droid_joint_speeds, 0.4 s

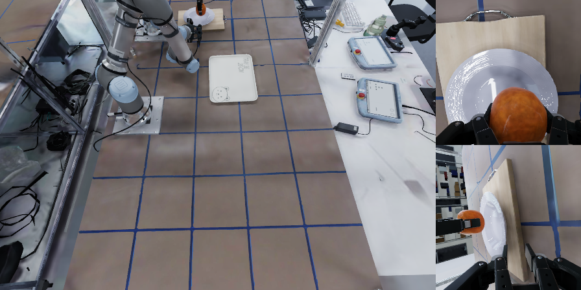R joints 132 -52 124 -216 -59 68, 280 249 82, 15 85 -51, -8 -51 -86, 27. L joints -59 -73 -140 -57 90 33, 332 417 103, 0 0 -100, -3 -100 1, 62. Camera 445 -1095 1003, -1 47 -88, 100 -1 -2

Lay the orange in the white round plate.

[0.00, 0.00, 0.00, 0.00, 0.00, 0.00, 0.67, 0.04, -0.03, -0.04, 0.07, 0.00, 0.04, 0.73]
